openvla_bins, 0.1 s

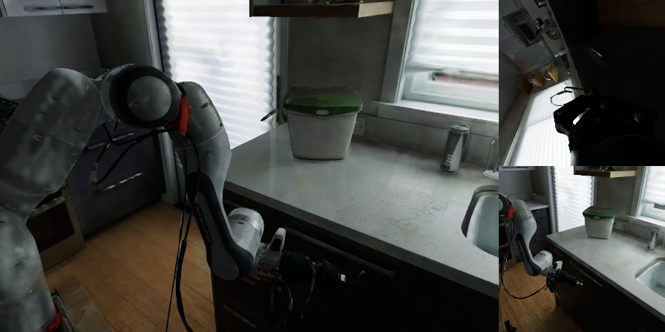R 238 277 797, 96 19 -20, 3 64 76, 3. Camera 544, -2 -90 -44

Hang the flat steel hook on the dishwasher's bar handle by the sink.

131 132 133 117 122 123 1
